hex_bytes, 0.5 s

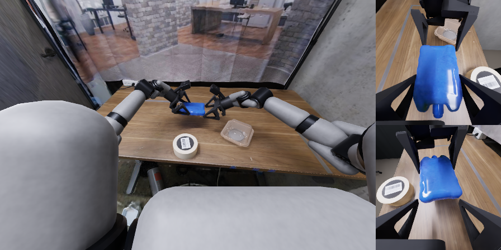R 98 392 489, -81 57 16, 20 2 98, 89. L 3 382 502, 76 64 -5, -6 0 -100, 87. Base. Camera 509, 0 71 70, 100 0 0

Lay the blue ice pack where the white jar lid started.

8478518BB89E7EA7940147E77F57DF8167F3800652800800800
